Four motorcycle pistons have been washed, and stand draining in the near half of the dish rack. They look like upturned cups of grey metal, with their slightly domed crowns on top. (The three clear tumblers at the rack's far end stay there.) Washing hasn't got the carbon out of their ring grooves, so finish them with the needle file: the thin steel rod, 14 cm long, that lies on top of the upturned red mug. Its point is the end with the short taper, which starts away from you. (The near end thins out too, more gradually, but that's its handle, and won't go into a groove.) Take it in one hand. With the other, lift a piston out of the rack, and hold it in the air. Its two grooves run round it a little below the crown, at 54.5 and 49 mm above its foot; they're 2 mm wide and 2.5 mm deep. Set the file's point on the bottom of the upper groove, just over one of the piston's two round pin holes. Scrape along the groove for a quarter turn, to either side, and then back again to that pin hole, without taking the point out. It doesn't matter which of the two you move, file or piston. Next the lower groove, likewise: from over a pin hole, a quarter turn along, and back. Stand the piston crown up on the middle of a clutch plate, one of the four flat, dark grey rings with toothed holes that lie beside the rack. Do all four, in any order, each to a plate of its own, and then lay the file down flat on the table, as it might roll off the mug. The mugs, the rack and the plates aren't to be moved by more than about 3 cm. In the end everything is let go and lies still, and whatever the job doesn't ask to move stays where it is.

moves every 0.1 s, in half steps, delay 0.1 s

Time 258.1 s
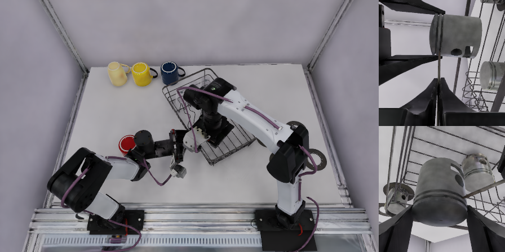C559 R518696358501600500424501565058 L501693356598501519500600491002

R517500484499562498490 L508500490496504500500
R518500481499566498490 L510500489
R518500481499568498490 L510500489496504500499
R518500481499570498490 L510500489
R518500481499570498490 L510500489496502502500
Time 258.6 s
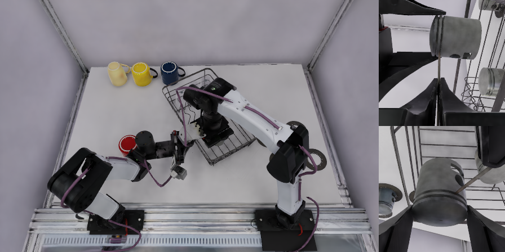C559 R520696356501600500448500586058 L502693354599501516500599490002

R516500482499570498490 L509500491498502501500
R515500480499570498490 L509500491
R514500483499570498490 L509500491498502501500
R513500485500572500490 L509500491
R512500488500572500490 L509500491498502501500
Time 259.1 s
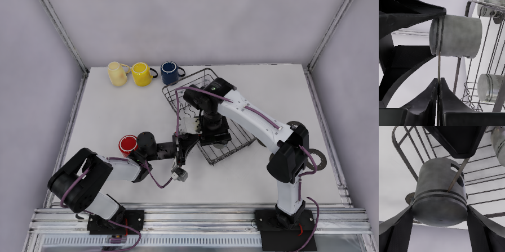C559 R522696353501600499482501598058 L504693352599501513500599490001

R512500488500572500490 L507500492
R510500489500572500490 L507500492
R510500489500572500490 L506500493498502501500
R509500491500572500490 L506500495
R509500491500572500490 L506500495
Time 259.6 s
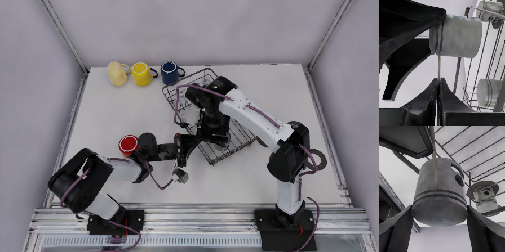C559 R523696351501600499519501598058 L505693350599501511500599489001

R508500494500572500490 L505500496
R508500494500572500490 L505500496
R506500495500572500490
R505500496499572498490
R505500498499564498490
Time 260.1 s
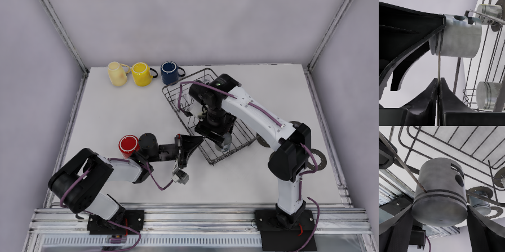C559 R524696350500600499553501585058 L506693349599501510500599489001

R506500499501556497490 L502500499
R506500499501538497490
R507500501501524497490
R505500502501514497490
R505500502502512499490
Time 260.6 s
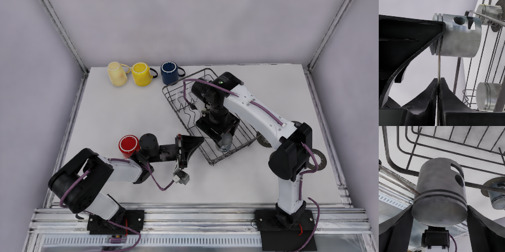C559 R525696349501600499570500571058 L506693349599501511500599489001

R505502502501510497490
R505500502502510499490
R505502502502508499490
R505502502
R505502502
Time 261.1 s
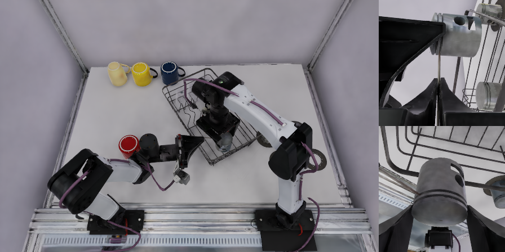C559 R525696349501600499573500568058 L506693349599502511500599489001

R505502502
R504502500
hold
R503500497
R503498497
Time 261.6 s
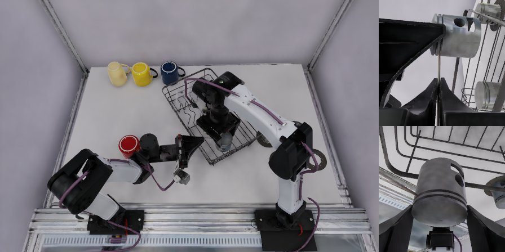C559 R525696350500600500574500567058 L506693349599502512499599488001

R503498497
R503498497
R503498497
R503498497
R503498497
R503498497
R503498497
R503498497
R503500497
R503500497
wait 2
R504500498497490499490 L498500501497500499500
R502500499497482499490 L497502503494500501500
R501500502499470498490 L497502503
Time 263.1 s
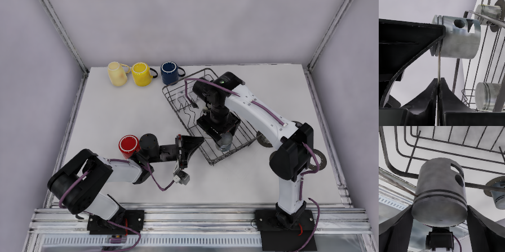C559 R525696350500600500573500568058 L507693349599502511499599488001

R499500503499460498490 L497502503
R498500501499450498490 L496502506
R496500502499442498490 L495502509
R495500502499438498490 L494500511
R495500504499436498490 L493502514498494501500
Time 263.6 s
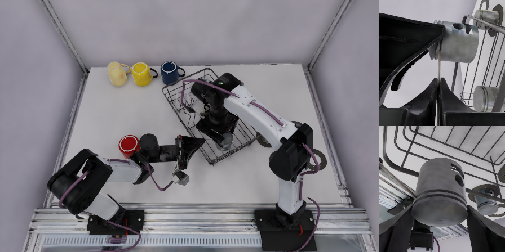C559 R525696350500600500556500583058 L507693348600502508499599487001

R494500507499436498490 L491500519498492501500
R494500507499434498490 L490500522498490501500
R493500508499434498490 L488502523498490501500
R493500508499432498490 L487502525500490500500
R491500509499434498490 L486502526500488500500
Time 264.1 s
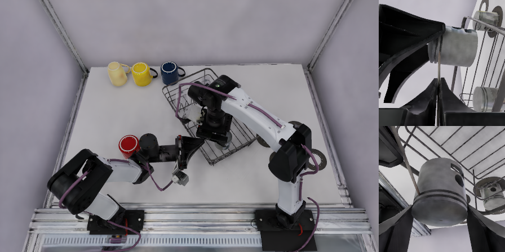C559 R524696352500600500523500597058 L507693348600502508499599486001

R492500510499434498490 L486502526500488500500
R490500511499434498490 L486502528500488500500
R490500511499432498490 L485502529501488502500
R488500512499432498490 L484502532501488502500
R488502512499432498490 L484502532501488502500
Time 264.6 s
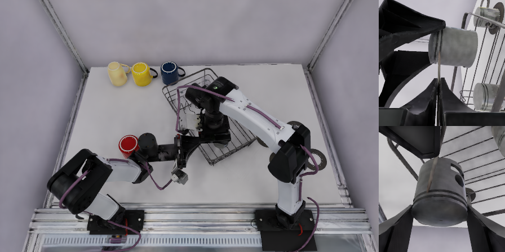C559 R523696354500600500486500599058 L505693349600501510500599486001

R486500513499432498490 L485502529501488502500
R486502513499432498490 L485502529501488502500
R486502513499432498490 L485502529501488502500
R484502514499432498490 L483502530501486502500
R483502512499434498490 L483502530499486503500
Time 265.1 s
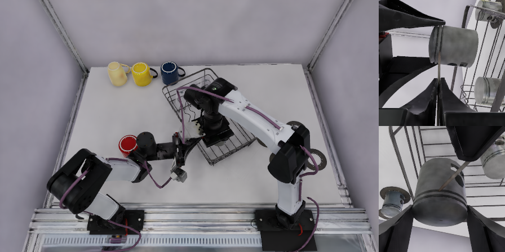C559 R521696356500600501451500587058 L504693351599501512501599486001

R483502512499434498490 L481504531499486503500
R485502511499440498490 L482502532499486503500
R487502510499444498490 L480504533501486502500
R490502507499462498490 L485504529501488502500
R495502502497478499490 L486504526501488502500
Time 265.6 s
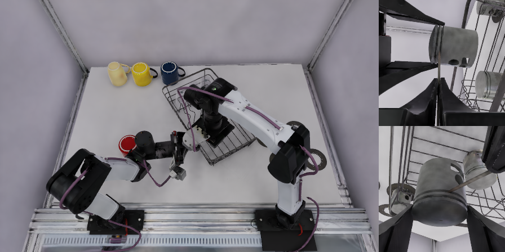C559 R519696359501600501425500566058 L502693353599501515501599486001

R496502502497490499490 L488504523499490503500
R497502499497494499490 L490504522499490503500
R497502497 L490504522501490502500
R497502497 L490504522501490502500
L491504519499492503500
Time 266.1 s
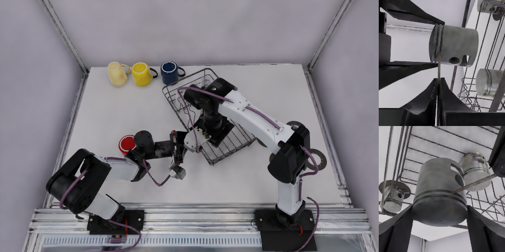C559 R518696359501600501421500561058 L501693354599501516501599486001

L496504515499494503500
L498504510
L501504506
L502504504
R496502502 L502504504
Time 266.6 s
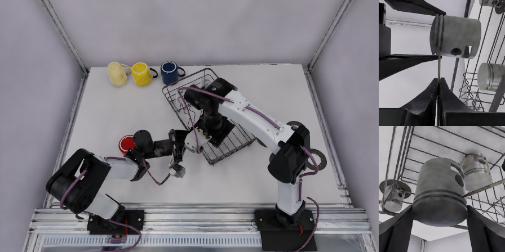C559 R519695359501600500420501560058 L500692356598501519501599487002

R496502502 L501504502
R496504502 L502504499
R498504501 L501504497
L499504498
hold
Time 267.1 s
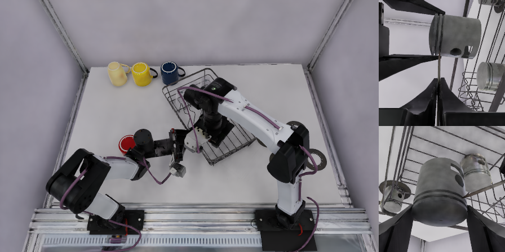C559 R518696359501600500420501560058 L501693356598502519500599486002

hold
hold
R501500508500490500490 L498502501
R503500516500478500490 L495502504499498498499
R509500520500478500490 L491502509500496500500
R513500523500482500490 L488500512500494500500
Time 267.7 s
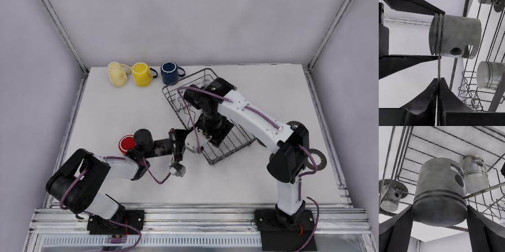C559 R518696359501600500417501556058 L500693357598502519500599486002

R521500528502488499490 L485502516500494500500
R526500528502490499490 L485500516500494500500
R549498526500504500490 L474500525500488500500
R573496526500520500490 L464500536500484500499
R582496520497528499490 L458500539502484499500
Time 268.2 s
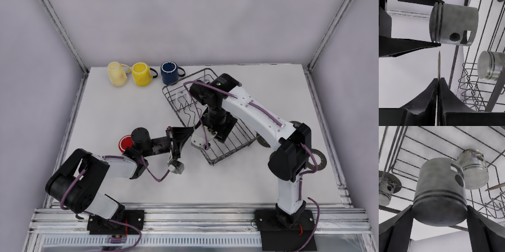C559 R522696364501600500415501552058 L497693360597503524501599486002

R592494515499534498490 L453500541502482499499
R594488508503538501490 L451500542502482499500
R584484502503536501490 L457500535502484499500
R588484504505542502490 L455500536502482499499
R588486511505544502490 L450500536502482499500
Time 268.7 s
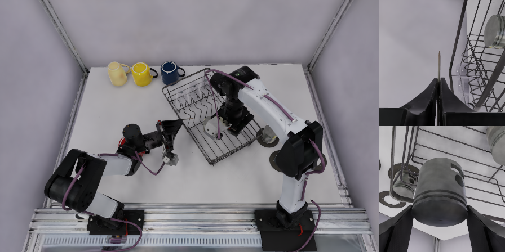C559 R538696369502600497426503568058 L487693369593503537503599486002

R581492505503540501490 L455500531502484499500
R587492509503542501490 L449500534502482499499
R587490509503544501490 L449500532502482499500
R579490504504540500490 L453500528502484499500
R585490503504542500490 L447500528502482499499
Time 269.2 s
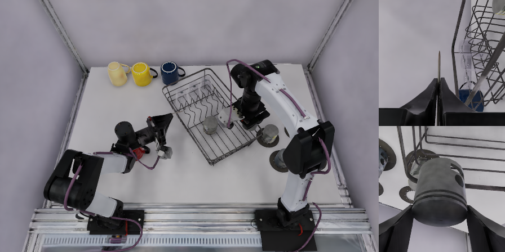C559 R553696373501600497445503583058 L477693376588503548504599486002

R588490504504542500490 L445498529502482499500
R580490503504538500490 L450498525502484499500
R586490505504542500490 L445498525502482499500
R584490506504542500490 L444498523502482499500
R573488506504538500490 L448498521502484499500
